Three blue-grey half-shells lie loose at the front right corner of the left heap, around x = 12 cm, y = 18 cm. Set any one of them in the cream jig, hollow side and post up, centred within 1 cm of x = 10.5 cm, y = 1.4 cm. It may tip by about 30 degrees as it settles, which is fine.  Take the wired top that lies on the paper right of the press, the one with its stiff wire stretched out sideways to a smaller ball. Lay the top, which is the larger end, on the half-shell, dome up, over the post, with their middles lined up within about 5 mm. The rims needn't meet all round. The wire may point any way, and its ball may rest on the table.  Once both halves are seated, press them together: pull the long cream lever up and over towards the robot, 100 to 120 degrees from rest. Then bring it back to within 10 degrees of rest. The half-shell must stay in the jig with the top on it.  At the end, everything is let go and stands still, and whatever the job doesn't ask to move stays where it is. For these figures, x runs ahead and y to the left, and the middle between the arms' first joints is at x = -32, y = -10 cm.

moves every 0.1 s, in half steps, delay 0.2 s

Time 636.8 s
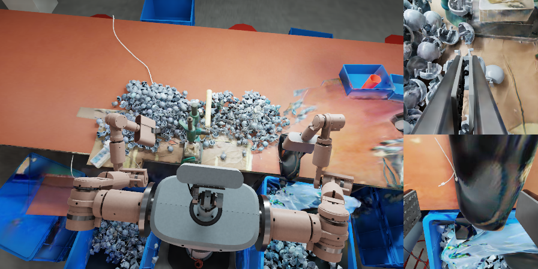C560 R624786382501600499599499487082e638751334 L458792408566574512507510401003e415769340

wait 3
L514506491497504492498e504504493
L551516471491512472498e514510480
L586516455487516448498e525516466
L598502451486510434498e533518457
L583488464489502436498e532516459
L551486480492498456498e522508474
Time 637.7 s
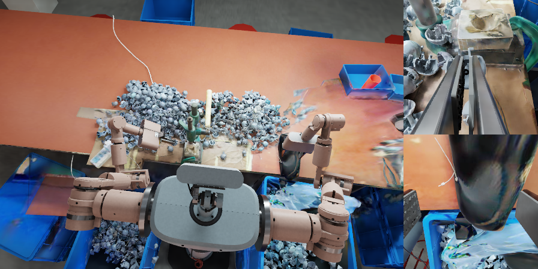C560 R624786382501600499599499487082e638751334 L473794400587549500499503400003e417771336

L520494494494498483498e508502491
L504498499
hold
hold
hold
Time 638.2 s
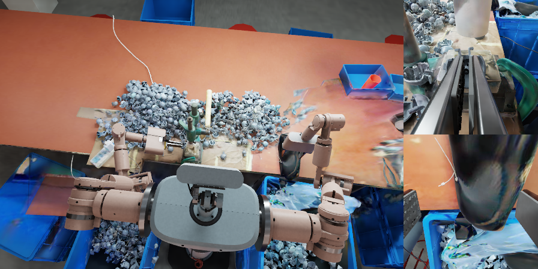C560 R624786382501600499599499487082e638751334 L479792398595532500500499400003e421773331

hold
L511504497500500492498
L523506497500500486498
L518508496498500490498
L518504496498500493498e487506487
L525502497500500494498e486508486
L523506494
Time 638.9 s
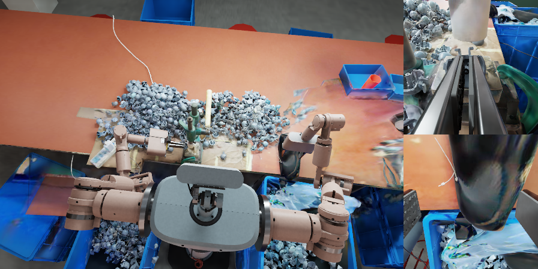C560 R624786382501600499599499487082e638751334 L484793397597524500500499400003e422773330

L518504496
L517504497500500514498
L516506498500500528498e494504494
L516506498502500533498e489504500
L513510496502502535498
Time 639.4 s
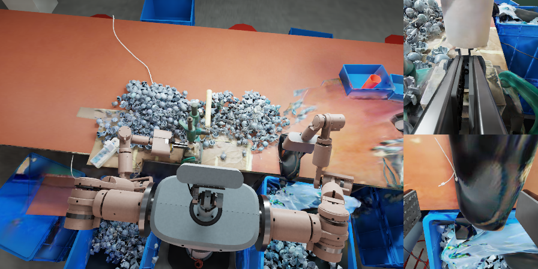C560 R624786382501600499599499487082e638751334 L489794396594535500500498400003e423774329

L510510498503502537498
L508510500503502537498
L506506500502502521514e489496514
L503500500501502504508e479502505
hold
